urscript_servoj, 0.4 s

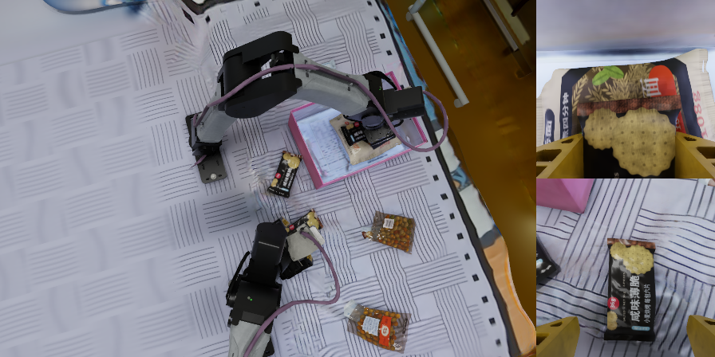R joints 61 51 28 -37 21 36, 157 -72 81, 54 22 -81, 33 -94 -4, 70. L joints -12 115 80 -31 -7 -17, 455 152 43, 41 3 -91, 10 -100 1, 51. Camera 105 -24 804, 4 15 -99, 96 -28 0
servoj([1.0580, 0.8879, 0.4814, -0.6452, 0.3702, 0.6304]) # right
rq_move(66) # right
servoj([-0.2142, 2.0142, 1.3889, -0.5377, -0.1200, -0.2882]) # left
rq_move(117) # left

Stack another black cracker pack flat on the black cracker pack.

rq_move(68) # right
servoj([-0.2122, 2.0167, 1.3911, -0.5455, -0.1276, -0.2910]) # left
rq_move(125) # left
